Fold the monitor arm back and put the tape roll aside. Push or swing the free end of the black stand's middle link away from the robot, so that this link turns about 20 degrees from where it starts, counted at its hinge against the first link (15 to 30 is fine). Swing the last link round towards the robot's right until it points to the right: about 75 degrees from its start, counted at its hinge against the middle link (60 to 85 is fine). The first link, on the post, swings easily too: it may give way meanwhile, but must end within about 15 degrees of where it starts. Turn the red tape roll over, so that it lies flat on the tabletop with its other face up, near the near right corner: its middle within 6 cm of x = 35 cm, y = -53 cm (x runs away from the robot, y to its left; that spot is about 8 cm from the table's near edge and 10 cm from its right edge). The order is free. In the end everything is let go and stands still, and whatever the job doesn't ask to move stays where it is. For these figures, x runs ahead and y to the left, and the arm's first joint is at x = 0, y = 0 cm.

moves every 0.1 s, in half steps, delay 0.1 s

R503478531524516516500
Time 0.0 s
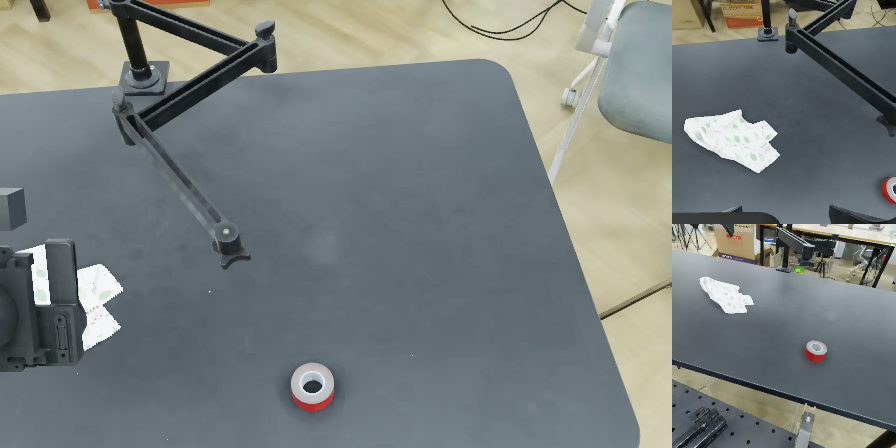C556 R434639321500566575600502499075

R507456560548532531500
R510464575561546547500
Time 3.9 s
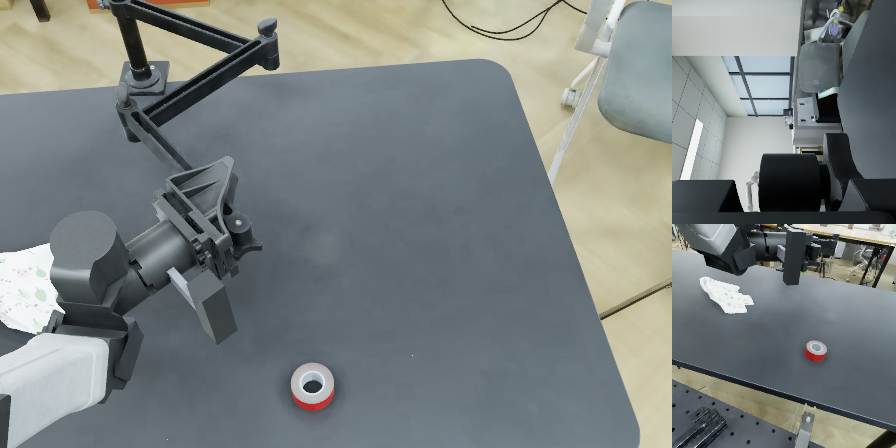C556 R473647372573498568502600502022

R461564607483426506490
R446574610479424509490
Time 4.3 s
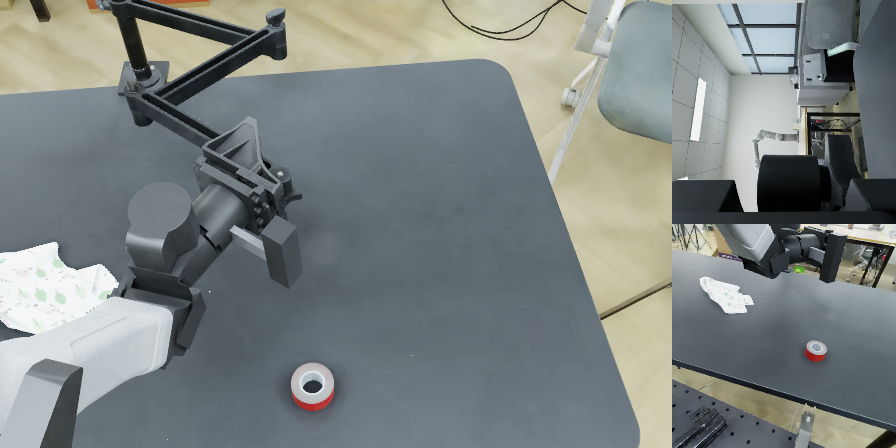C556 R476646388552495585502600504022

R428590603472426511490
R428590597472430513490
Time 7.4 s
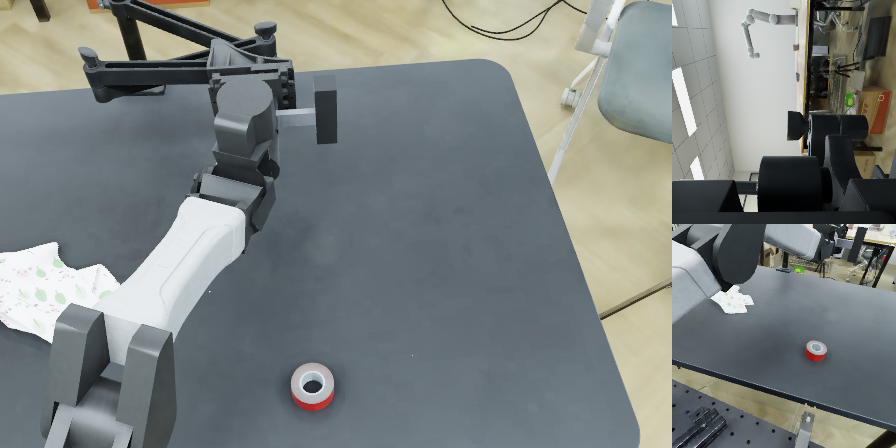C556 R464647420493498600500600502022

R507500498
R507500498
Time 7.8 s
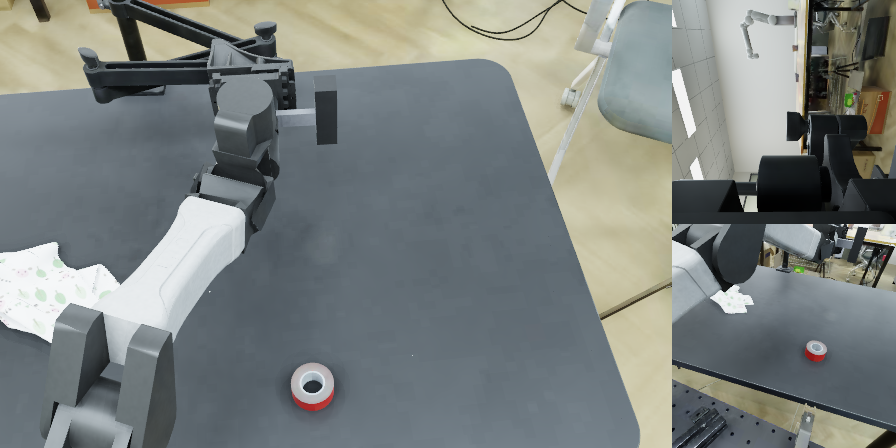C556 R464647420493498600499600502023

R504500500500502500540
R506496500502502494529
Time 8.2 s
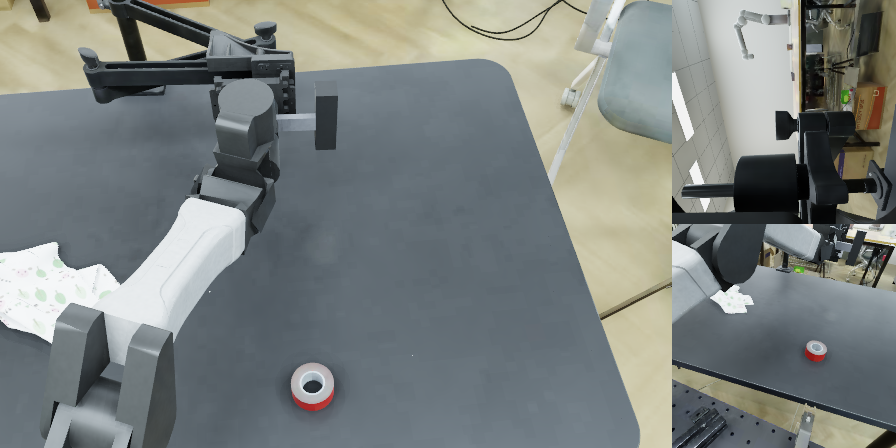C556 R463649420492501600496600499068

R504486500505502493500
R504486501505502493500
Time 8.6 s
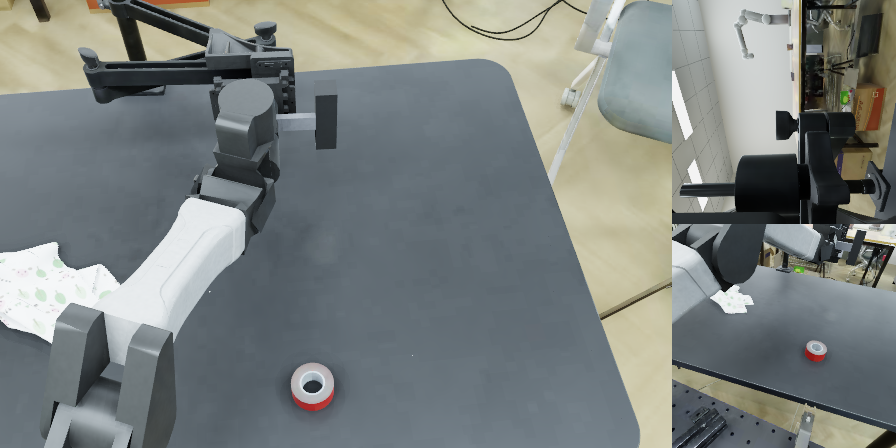C556 R463649420492501600498600499071

R502424477555500496500
R503434460563500499500
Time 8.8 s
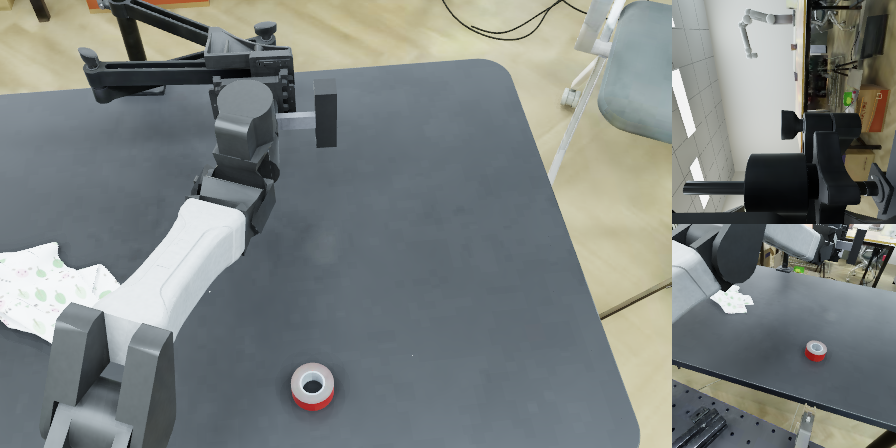C556 R463647419492496600499600504071

R502454449561500502500
R505488438550498504500
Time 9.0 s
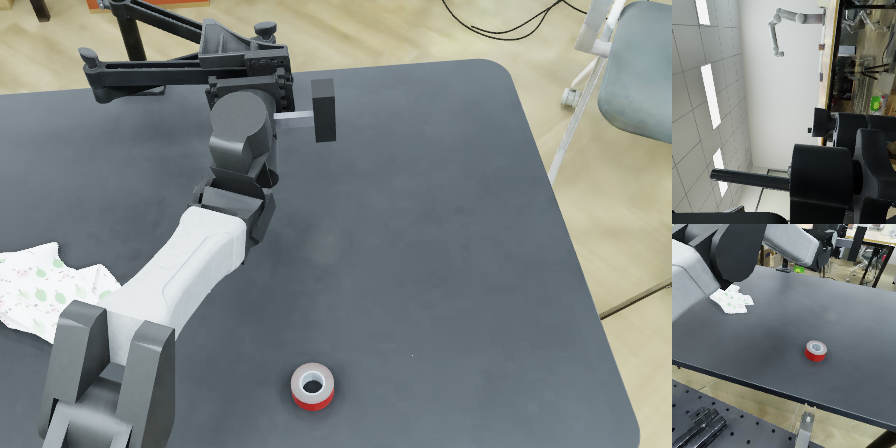C556 R463642417492481598501598519071

R509500433543500504500
R514498424538500502500
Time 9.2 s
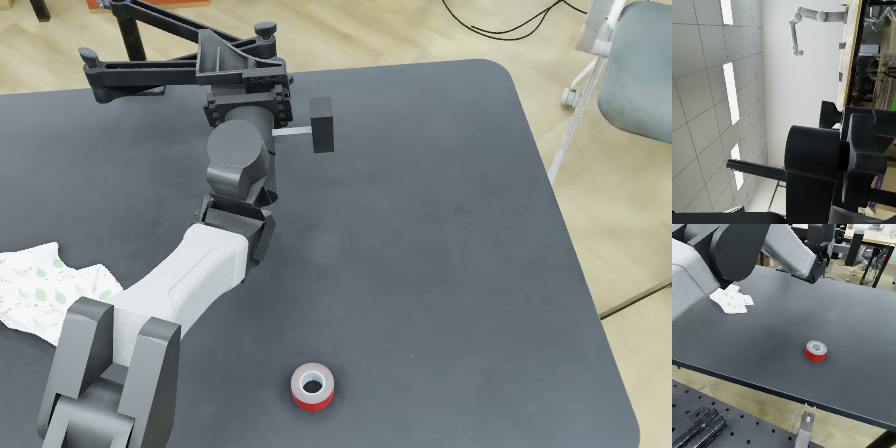C556 R462643414492471595500596529071

R515492418534500500500
R513490411522498500500
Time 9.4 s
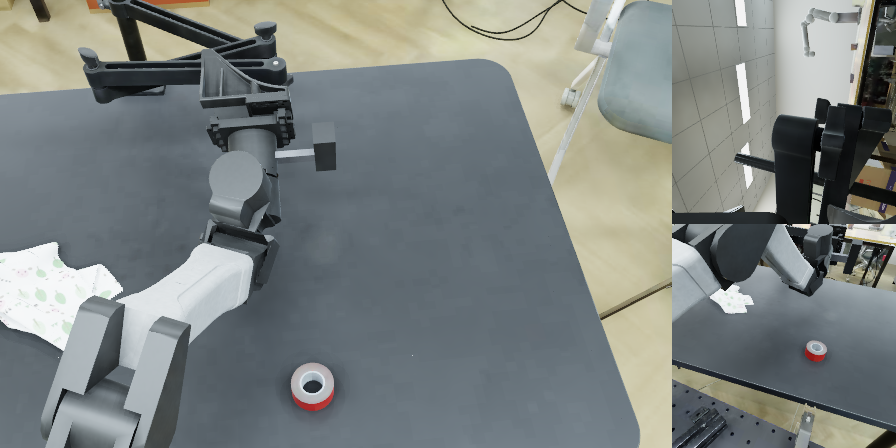C556 R463646409492466594500594535071

R512486404513496499500
R513492396493494497500
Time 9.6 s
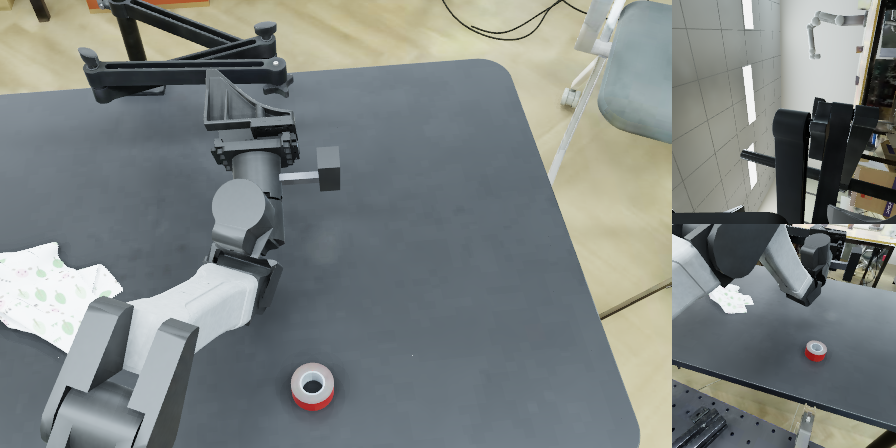C556 R465648403493463593500593537071

R516500393478494496500
R518520387457492494500
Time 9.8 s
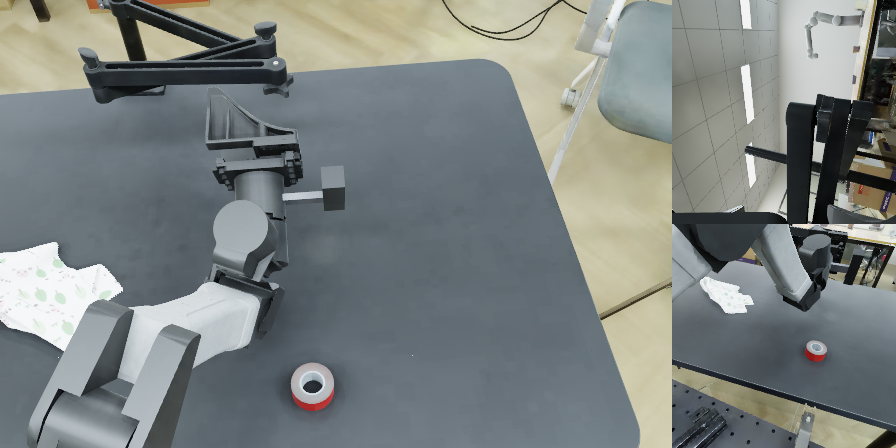C556 R466647395493467594500594534071

R520542388445490493500
R521568392432490497500
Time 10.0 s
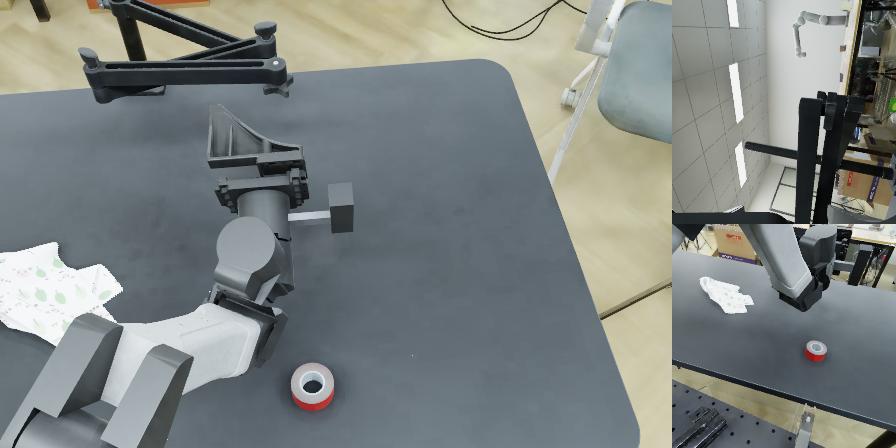C556 R468645385492475596501597526071

R518592398427488500500
R515608407426488503500
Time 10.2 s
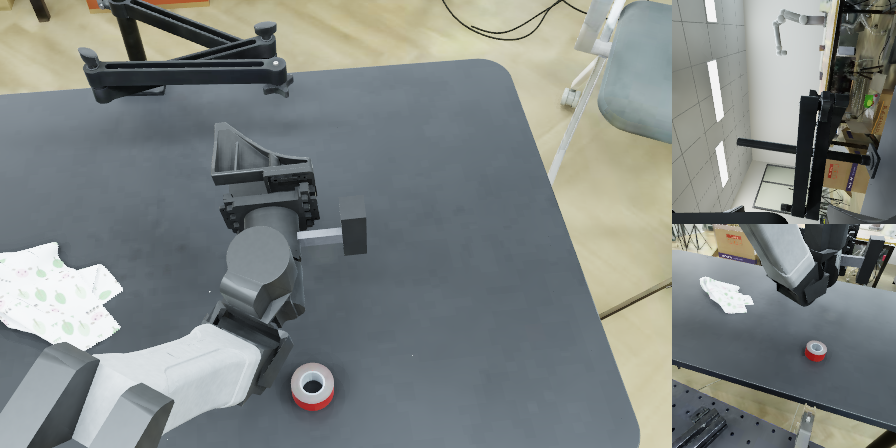C556 R471644376491487599504599514071

R512616414425488505500
R508614419426488508500
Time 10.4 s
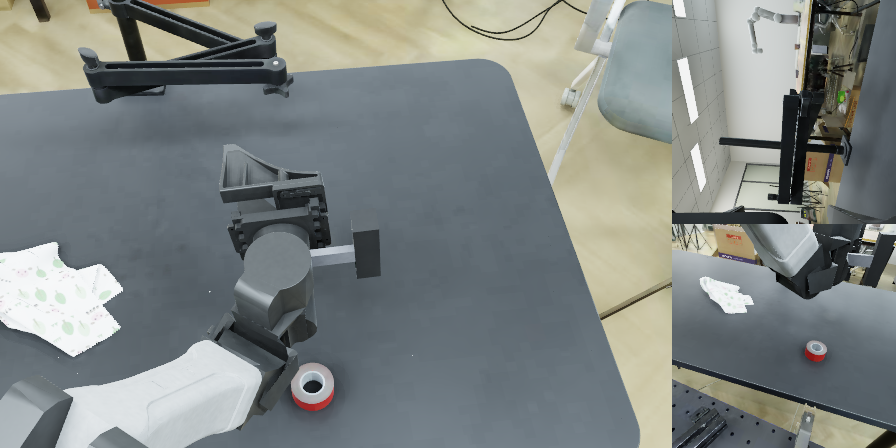C556 R474647369490501599506600500071

R506610419430488509500
R506604419432488510500
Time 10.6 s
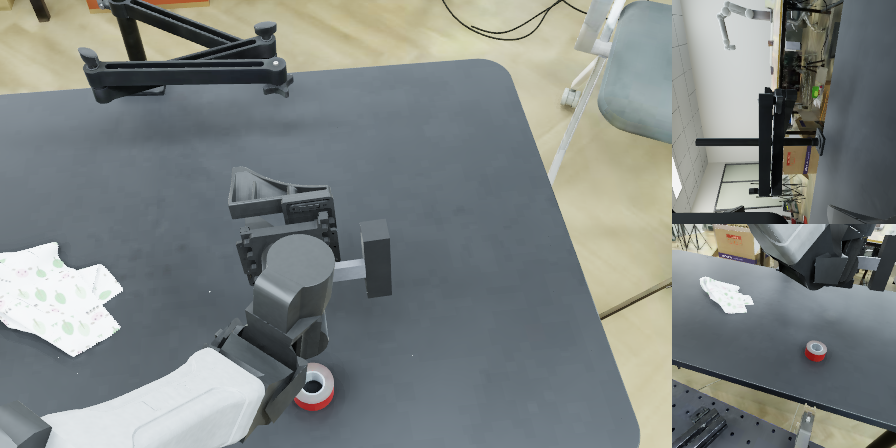C556 R476651363489516598507599485071

R510594420434490509500
R513582423438490506500
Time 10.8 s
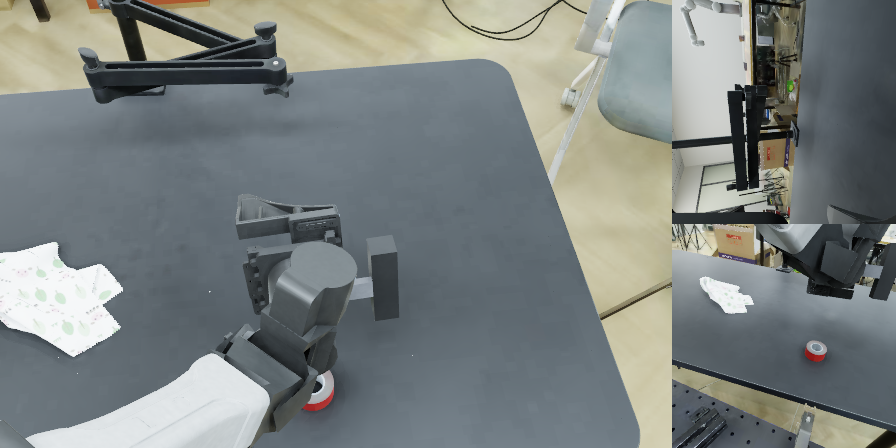C556 R477657357487530594507595471071

R511572423438490504500
R512570419437488503500
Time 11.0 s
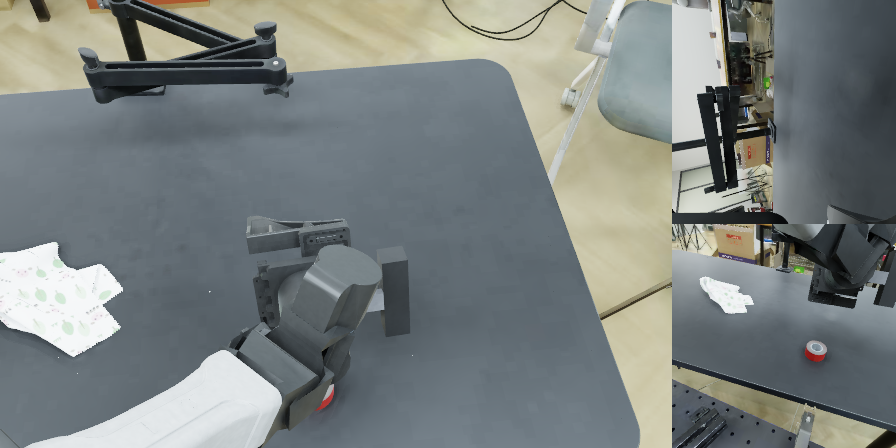C556 R480661353486542589508591458071

R514576415432490504500
R518590408426490503500
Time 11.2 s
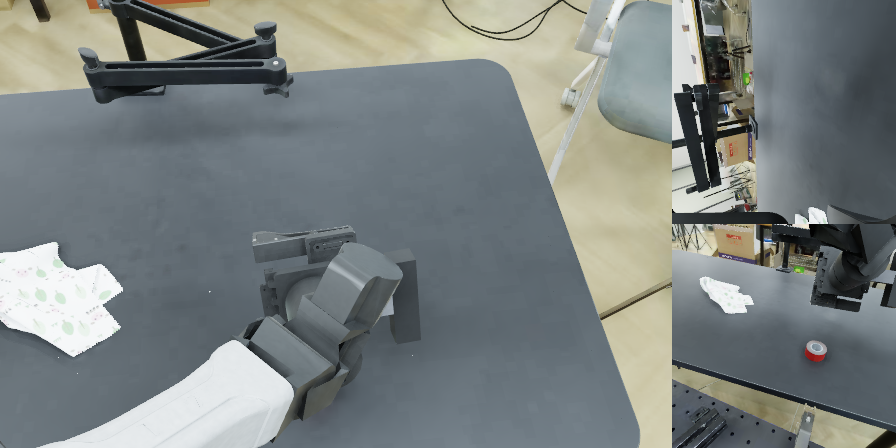C556 R481662348484553584510585449071

R519612402416492506500
R520636394404490510500
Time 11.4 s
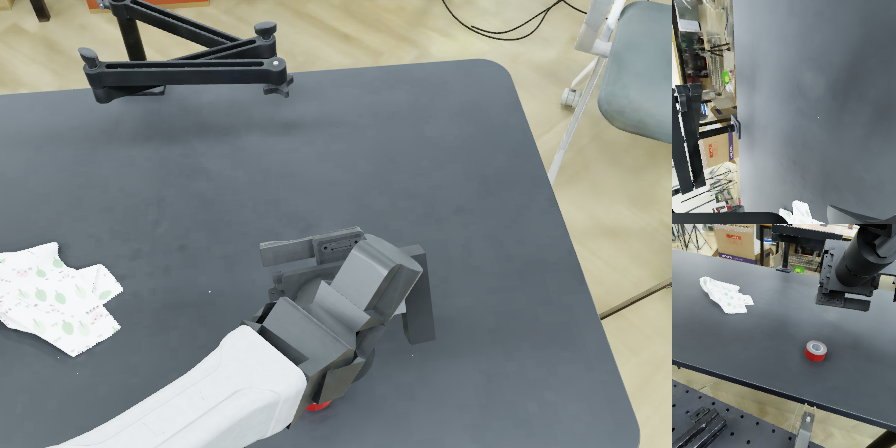C556 R484662344485563576514578439071

R518644387396490509500
R520640394392488507500
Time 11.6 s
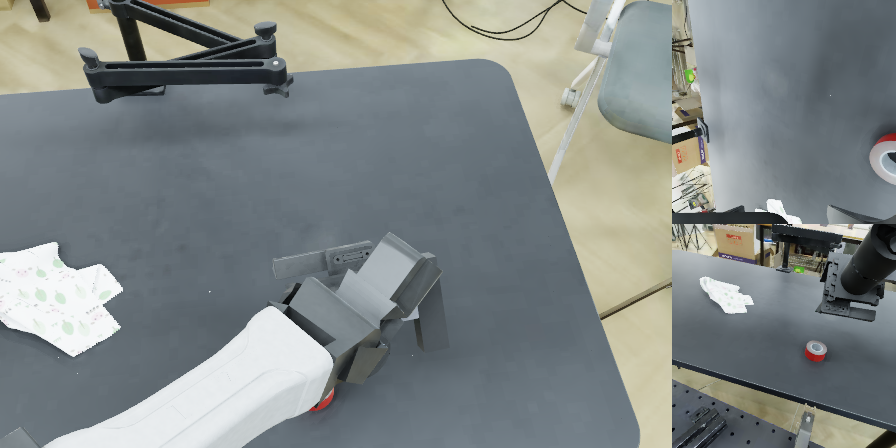C556 R487669339484576563516565426071

R520628398393488504500
R522608423408488501500
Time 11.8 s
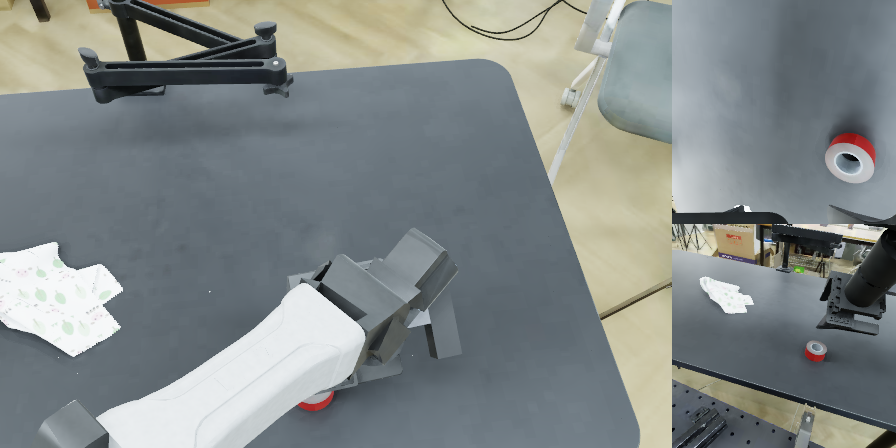C556 R491677334483588544518547413071

R521592441420490497500
R509568465441492496500
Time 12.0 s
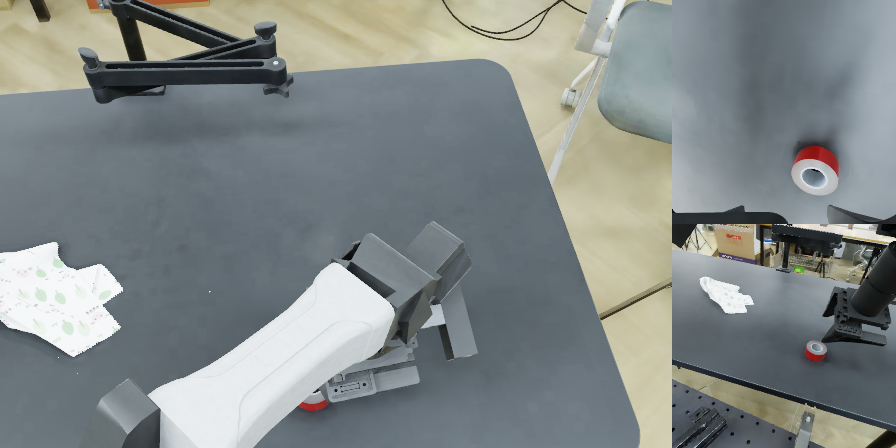C556 R495682331485595526520529406071

R505550482457494494500
R495538481470496499500
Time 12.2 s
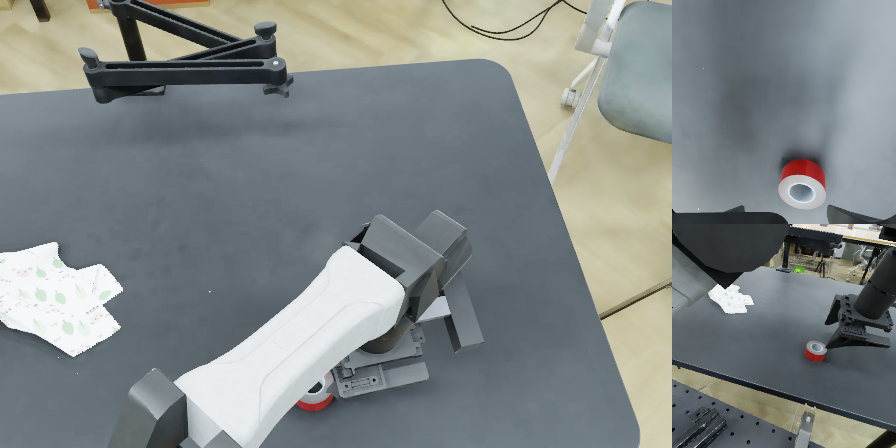C556 R498685331488598516523518404071

R495534481477498504500
R491538479480500507500
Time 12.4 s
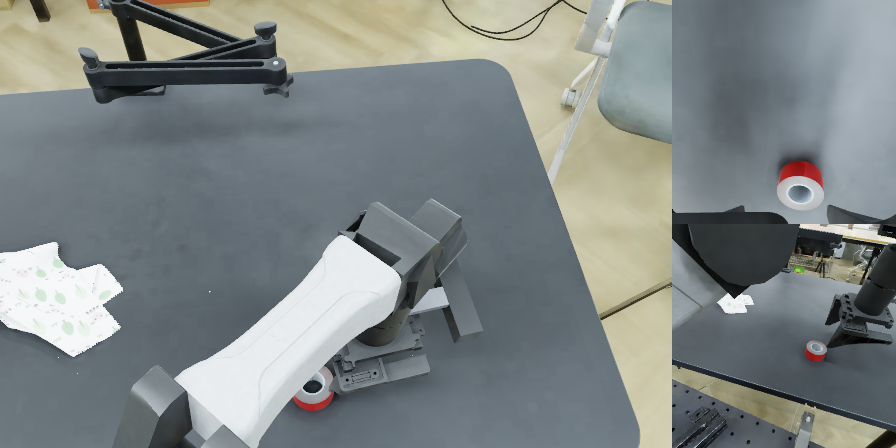C556 R498685331490599512525514404071

R489542483482500508500
R489544485484500507500
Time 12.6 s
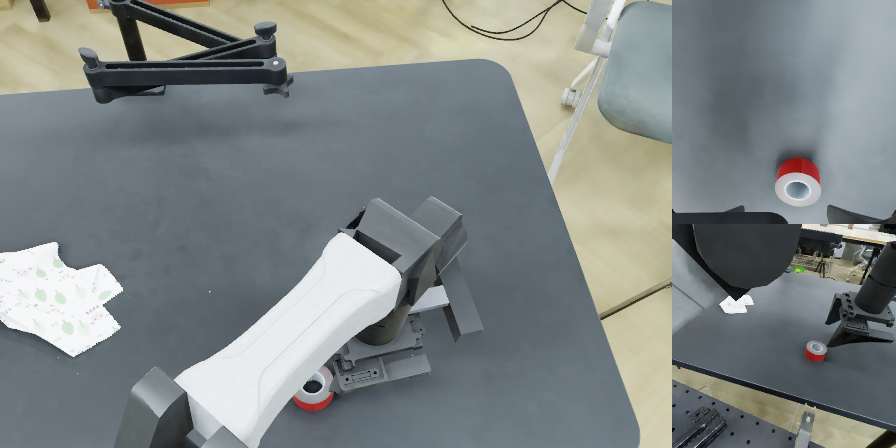C556 R498684330490599511525513404071

R490544487486500508500
R493540491489500506500
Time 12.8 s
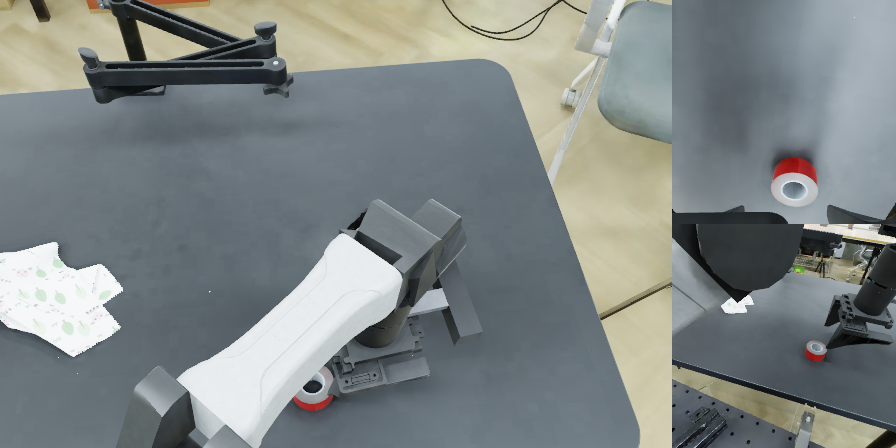C556 R498685330489599508524511404071

R491528495492500503500
R496510499
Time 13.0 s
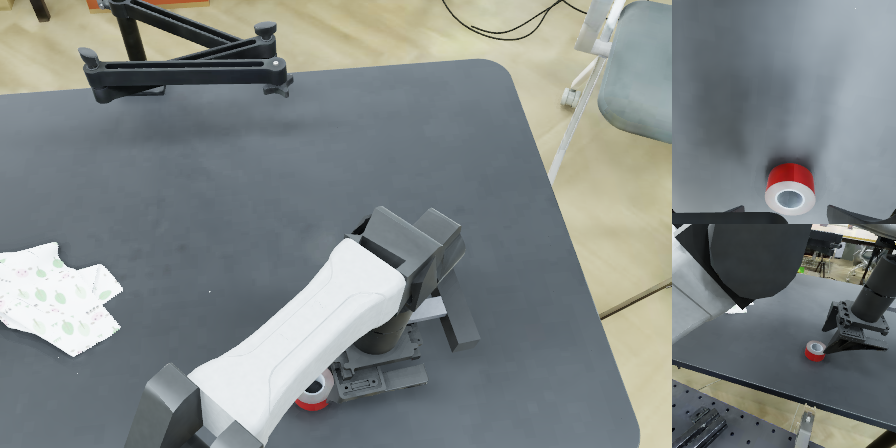C556 R497689329487599505524508403071

R497498503
R499496502
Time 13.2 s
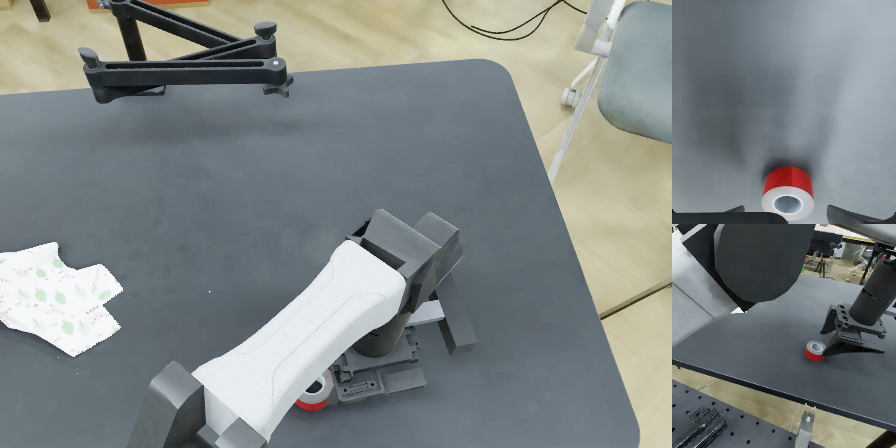C556 R497690328487599504525507403071

R501496503
R502496501
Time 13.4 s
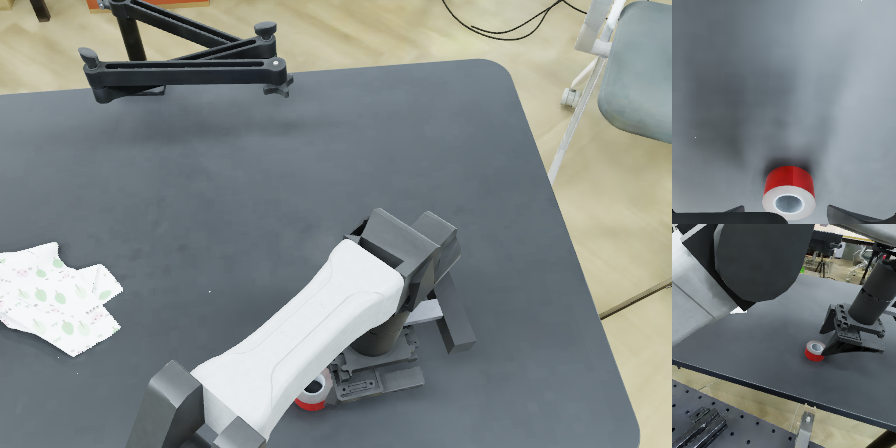C556 R496690329486599503525507403071

R503494503
R503494503
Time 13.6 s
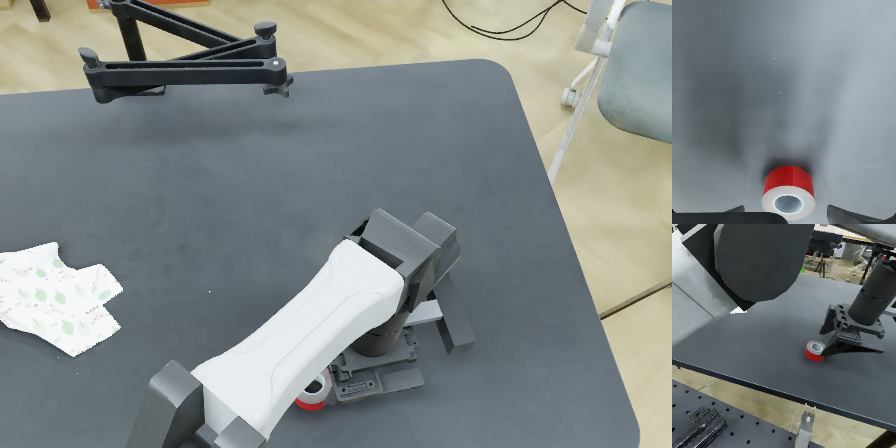C556 R496690328486599503525506403071

R503492503
R503492503
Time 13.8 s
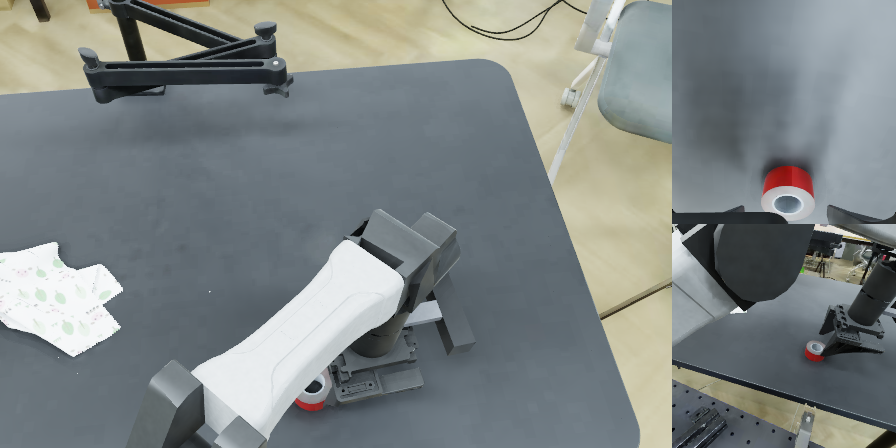C556 R496691328486599503525506403071

R503492503
R503492503
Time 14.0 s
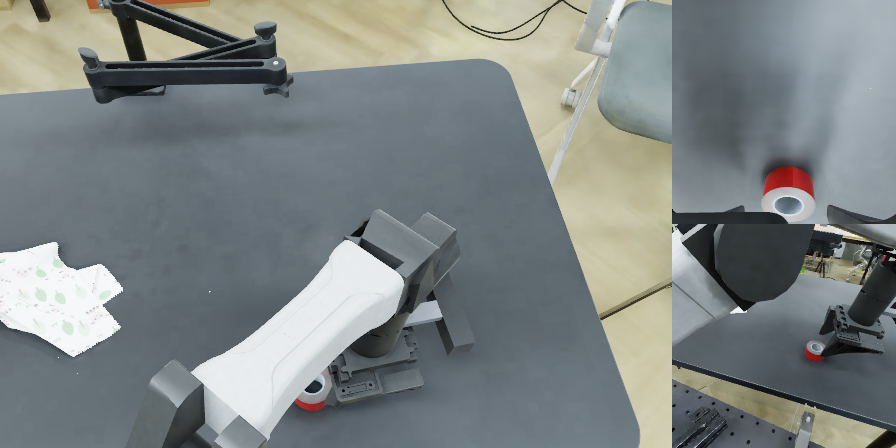C556 R496691328486599503525507403071

R502492501
R502492501
R502492501
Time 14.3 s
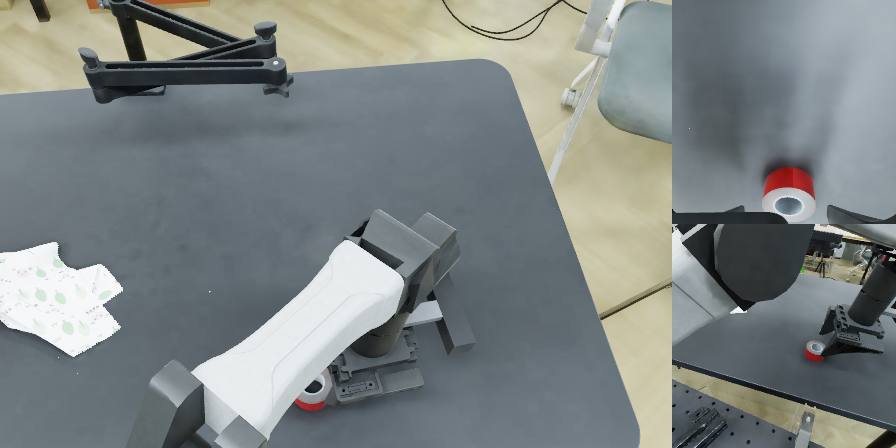C556 R496691329486599503525507403071

R502492501
R502496501
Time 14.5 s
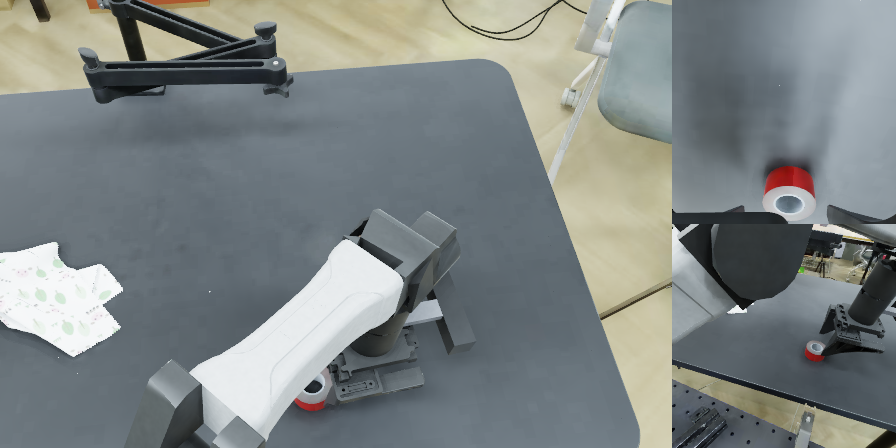C556 R496690329487599504525507403071

hold
hold
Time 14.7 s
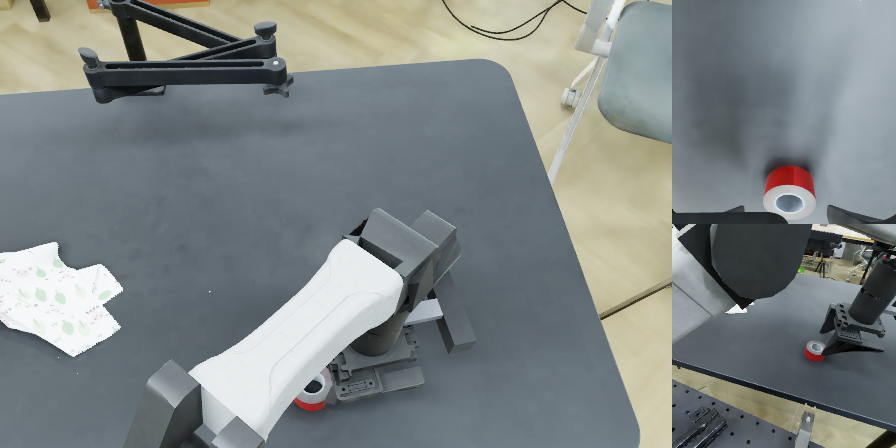C556 R496690329487599504525507403071

R493506497499500504500
R484512492496500505500
R479528488490500509500
R476542484487500510500
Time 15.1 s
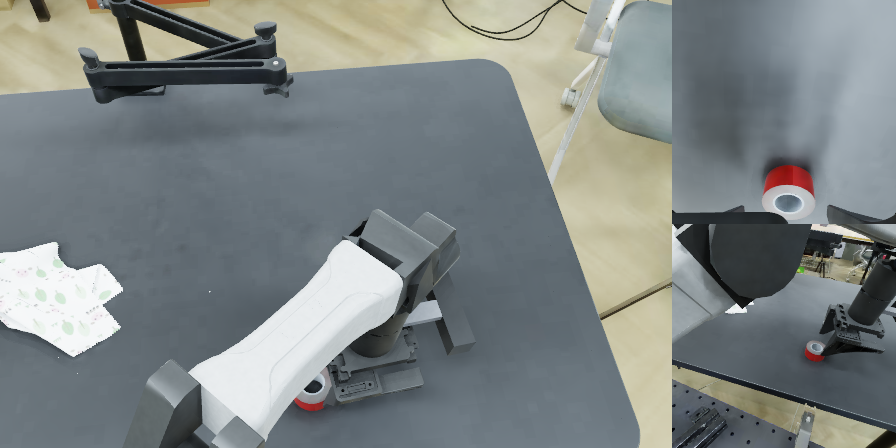C556 R496691328486599503524506403071

R481546488487500510500
R480554486487500512500
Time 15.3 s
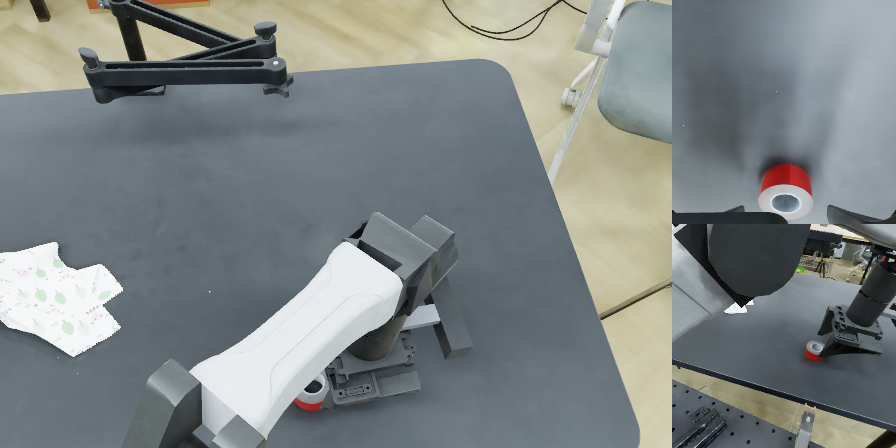C556 R495691327485599502524506403071

R483554489487498510500
R483556489487498512500
